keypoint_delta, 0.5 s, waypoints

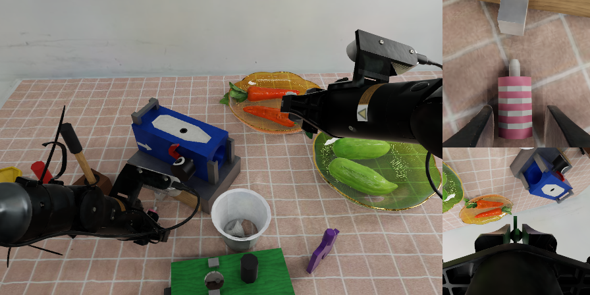R 109 292 355, -35 59 72, -92 -35 -16, 17. L -153 517 310, 17 89 42, 93 0 -37, 32. Camera 529, -2 71 70, 100 3 0

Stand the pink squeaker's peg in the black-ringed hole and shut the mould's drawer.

R501499501483494496513506501 L497501497505494509497494512
